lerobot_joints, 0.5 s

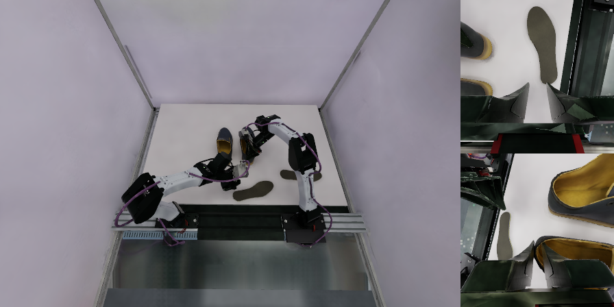R joints 23 131 106 -74 -57 -77, 321 -38 80, -41 74 -53, 90 25 -35, 15. L joints -49 79 41 -13 25 24, 167 27 78, 5 -71 -70, -99 -12 6, 38. Camera -156 48 946, 50 0 -87, 1 -100 0
{"right_j1.pos": 22.9, "right_j2.pos": 131.2, "right_j3.pos": 106.2, "right_j4.pos": -74.5, "right_j5.pos": -56.9, "right_j6.pos": -77.2, "right_grip.pos": 17, "left_j1.pos": -48.6, "left_j2.pos": 78.7, "left_j3.pos": 40.9, "left_j4.pos": -13.0, "left_j5.pos": 25.5, "left_j6.pos": 23.9, "left_grip.pos": 44}

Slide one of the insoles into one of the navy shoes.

{"right_j1.pos": 23.2, "right_j2.pos": 132.8, "right_j3.pos": 106.4, "right_j4.pos": -73.4, "right_j5.pos": -56.7, "right_j6.pos": -76.8, "right_grip.pos": 0, "left_j1.pos": -56.6, "left_j2.pos": 74.5, "left_j3.pos": 34.3, "left_j4.pos": -2.9, "left_j5.pos": 15.0, "left_j6.pos": 13.1, "left_grip.pos": 45}
